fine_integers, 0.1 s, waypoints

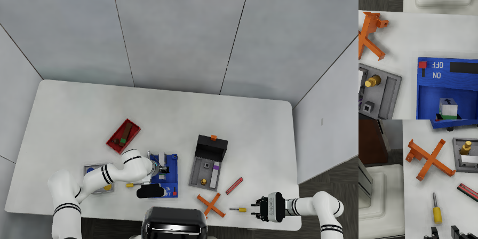R 194 -316 54, 2 51 -86, 100 -3 0, 26. L 315 60 94, 14 -20 -97, -7 97 -21, 22. Camera 53 -22 1323, 37 2 -93, 6 -100 0
19428,-31587,5375,-19571,-18922,-5373,2622,31518,5988,9381,-1276,29854,-3141,2203

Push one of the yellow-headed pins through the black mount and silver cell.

19409,-29442,3464,-19540,-18892,-5373,2538,31504,6157,8879,-1246,29855,-3124,940
